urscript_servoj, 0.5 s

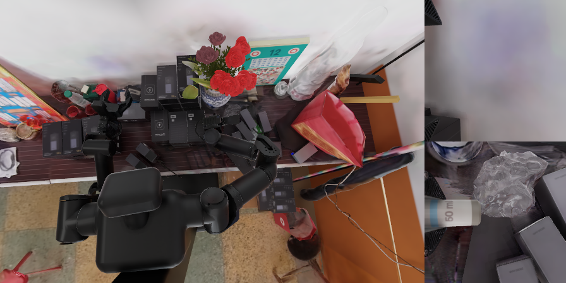R joints 133 -124 -99 -120 -149 -65 -64, 403 -280 84, 21 -12 -97, -98 -6 -20, 33. L joints -1 12 0 -118 13 37 -2, 587 229 255, 96 -13 -26, -14 -99 -1, 103. Camera 121 -226 1216, 15 -1 -99, -8 -100 0
servoj([2.3199, -2.1699, -1.7305, -2.0974, -2.6036, -1.1275, -1.1156]) # right
rq_move(172) # right
servoj([-0.0137, 0.2172, -0.0004, -2.0657, 0.2200, 0.6467, -0.0353]) # left
rq_move(0) # left

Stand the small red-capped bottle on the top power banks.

servoj([2.3271, -1.9709, -1.9881, -2.5203, -2.8703, -1.1736, -1.1801]) # right
rq_move(218) # right
